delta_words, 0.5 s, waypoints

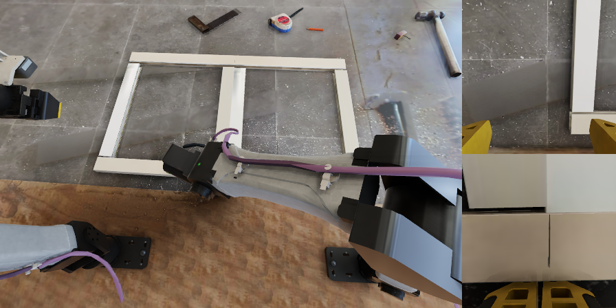R -35 551 132, 4 98 19, 100 -2 -7, 0. L -456 397 269, 2 95 30, 100 0 -5, 69. Camera 566, -2 93 37, 100 3 0

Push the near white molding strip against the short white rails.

R left 4 up 6 away 24 tipaway 1 tipleft 2 L right 0 tipaway 0 open 1
